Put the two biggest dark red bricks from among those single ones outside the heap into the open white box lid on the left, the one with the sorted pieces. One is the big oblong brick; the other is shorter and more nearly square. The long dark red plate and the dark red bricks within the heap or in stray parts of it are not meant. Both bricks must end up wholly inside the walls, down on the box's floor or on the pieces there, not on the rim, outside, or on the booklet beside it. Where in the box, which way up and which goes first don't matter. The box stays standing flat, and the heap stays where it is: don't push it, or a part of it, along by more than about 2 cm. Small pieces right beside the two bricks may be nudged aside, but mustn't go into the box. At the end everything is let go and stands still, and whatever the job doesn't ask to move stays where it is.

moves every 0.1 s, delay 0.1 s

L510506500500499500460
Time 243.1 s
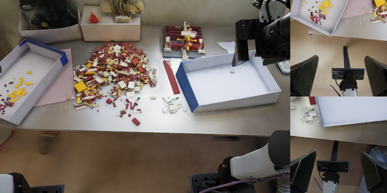C558 R579609350495588546600501508087 L402608335496588548600500507087

L520511499500497500460
L537519498500494500461
L546519497502489500484
L553521497504483501490
L555523499505478501500
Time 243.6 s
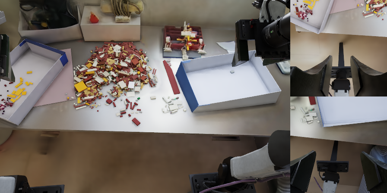C558 R579609350495588546600501508087 L417617333498590543600499505034

L555527501505474500500
L555529502505471500500
L554529503505469500500
L556532505504469500500
L556537506502468500500
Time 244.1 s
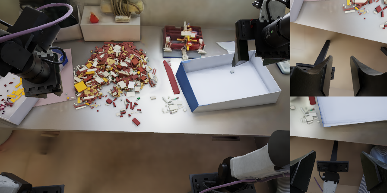C558 R579609350495588546600501508087 L444629330491591541597500523034

L556538504502469501500
L557537503503470501500
L559533503504471500500
L560529505505472499500
L560527505505474499500
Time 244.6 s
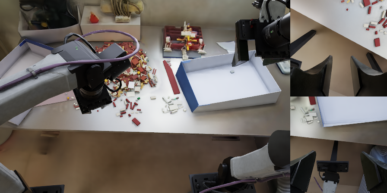C558 R579609350495588546600501508087 L471646329479592533587502548034

L555529503504476500500
L550532501502479502500
L539533500501484504500
L531533500500488505500
L519530500500491505500
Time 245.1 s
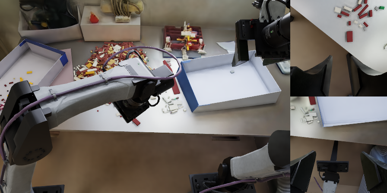C558 R579609350495588546600501508087 L497661331477592531575497566034

L513527501500494505500
L507522501500496505500
L506519503501497504500
L503512503501498503500
L500506502501499503500
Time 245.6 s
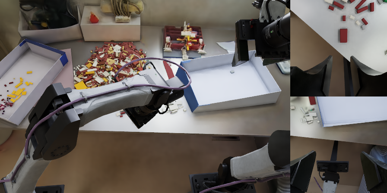C558 R579609350495588546600501508087 L503671331473592529572499570034

L499502501501499503500
L498501500501499503500
L498501500501499503500
L497501500500499503500
L496501499500499504500
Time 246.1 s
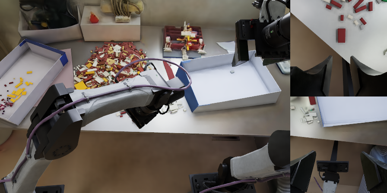C558 R579609350495588546600501508087 L505672332474592530571498570034

L494502498500500504500
L493501497499500504500
L493500497499500504500
L494500498499500503500
L496500499
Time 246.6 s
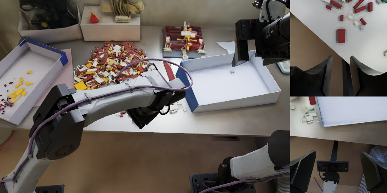C558 R579609350495588546600501508087 L504672331471591530571499571034

hold
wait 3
L497508506
L493517511
L492524513
L491529514
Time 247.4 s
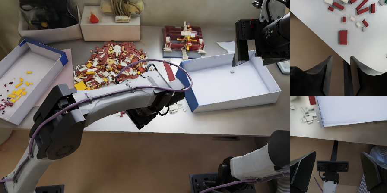C558 R579609350495588546600501508087 L503673331470591529571501571034

L493527515
L496524513
L498520511
L499517509
L498515508
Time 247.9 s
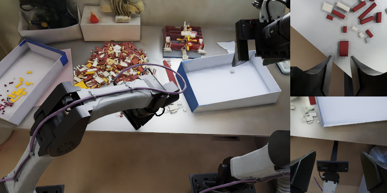C558 R579609350495588546600501508087 L501680334470591529571501571034

L497514508
L496512507
L496510507
L496509506
L496509506
